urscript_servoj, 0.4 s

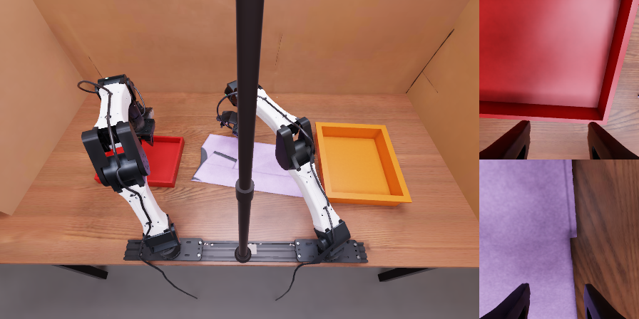R joints 32 147 139 -76 1 -43, 442 22 68, 11 4 -99, 96 -26 9, 36. L joints 19 106 96 -80 0 19, 324 362 162, 0 -1 -100, 0 -100 1, 38. Camera -190 30 845, 55 0 -84, 1 -100 0
servoj([0.5646, 2.5628, 2.4346, -1.3270, 0.0145, -0.7575]) # right
rq_move(154) # right
servoj([0.3335, 1.8494, 1.6669, -1.3960, -0.0007, 0.3261]) # left
rq_move(147) # left

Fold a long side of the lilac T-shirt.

servoj([0.5309, 2.6005, 2.4612, -1.3412, 0.0018, -0.8902]) # right
rq_move(149) # left
